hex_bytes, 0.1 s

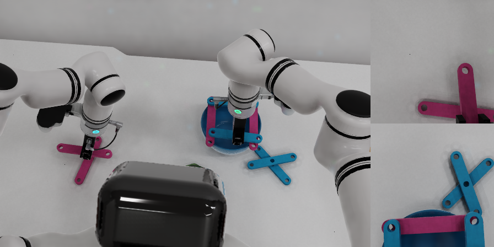R 117 936 470, 3 100 4, -8 4 -100, 22. L -229 988 457, -26 97 4, 15 0 99, 21. Camera 1055, 0 88 47, 100 0 0

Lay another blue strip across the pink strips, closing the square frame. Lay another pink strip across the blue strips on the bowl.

7E67FE80D81780B7EFDD2800800800800800800E0F
